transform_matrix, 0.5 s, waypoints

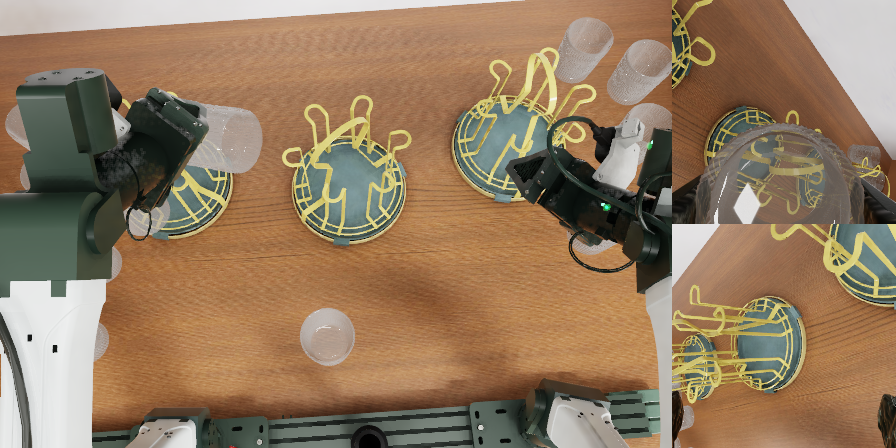R 288 -227 243, 62 39 -68, -26 -72 -65, 93. L 332 193 352, 69 -25 -68, 43 -61 67, 68. Camera 15 32 903, 34 0 -94, -6 -100 -2
right matrix: 0.742 -0.260 0.618 0.288 -0.578 -0.716 0.392 -0.227 0.341 -0.648 -0.681 0.243; gripper: 0.093
left matrix: 0.581 0.432 0.690 0.332 0.752 -0.609 -0.253 0.193 0.311 0.666 -0.679 0.352; gripper: 0.068

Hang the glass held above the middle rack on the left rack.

right matrix: 0.735 -0.400 0.548 0.249 -0.399 -0.908 -0.127 -0.336 0.549 -0.125 -0.827 0.174
left matrix: 0.473 0.668 0.574 0.322 0.657 -0.702 0.276 0.250 0.587 0.247 -0.771 0.312; gripper: 0.027
